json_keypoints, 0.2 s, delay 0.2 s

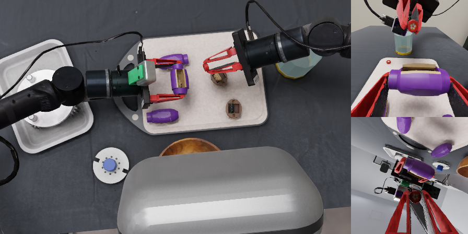R 400 -65 172, -3 89 -45, -90 -22 -37, 16. L 393 6 113, -2 -98 -17, -100 2 0, 67. Camera 154 39 1038, 17 -2 -99, -12 -99 0
{"right": {"points": [403.0, -171.6, 226.5, 415.8, -60.9, 178.6, 383.6, -68.7, 165.4]}, "left": {"points": [395.4, 123.9, 133.3, 349.3, 6.7, 112.9, 436.3, 4.8, 112.5]}}

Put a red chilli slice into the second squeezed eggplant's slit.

{"right": {"points": [397.3, -129.0, 210.7, 413.9, -18.3, 165.3, 385.0, -17.7, 165.2]}, "left": {"points": [395.4, 124.0, 133.3, 369.8, 6.3, 112.8, 415.7, 5.3, 112.7]}}
